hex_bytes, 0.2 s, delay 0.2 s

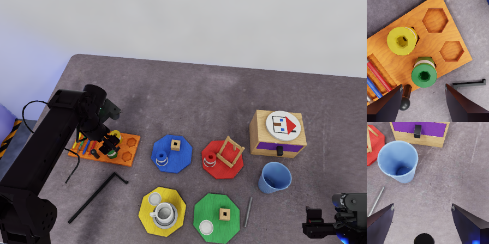R 324 583 103, -1 82 58, 100 0 2, 69. L -258 689 326, 2 100 3, 76 0 -65, 50. Camera 782, -1 86 51, 100 1 0

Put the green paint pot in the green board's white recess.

80080080080080080039C8017FA8F4804807800714
